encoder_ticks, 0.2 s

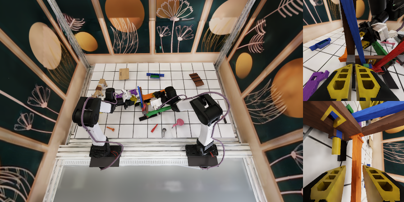R joints 33 107 47 29 -21 -83, 366 -7 68, 48 72 -49, 54 20 82, 34. L joints -6 102 34 35 62 29, 336 122 94, 30 -92 -26, -95 -31 0, 3. Camera -182 3 951, 51 1 -86, -1 -100 -1
2428,3268,2580,2377,1810,1109,34,1982,3211,2439,2449,2749,2383,3

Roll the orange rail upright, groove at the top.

2428,3266,2576,2393,1829,1109,34,1982,3211,2439,2450,2749,2383,3
